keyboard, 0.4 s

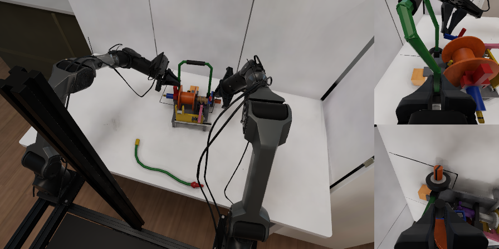R 126 682 632, -38 85 38, -15 34 -93, 15. L -38 675 687, 87 47 -13, -16 2 -99, 10. Camera 799, 0 82 57, 100 0 0

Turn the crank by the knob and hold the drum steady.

R> f10 w1 k1 x15 L> x10
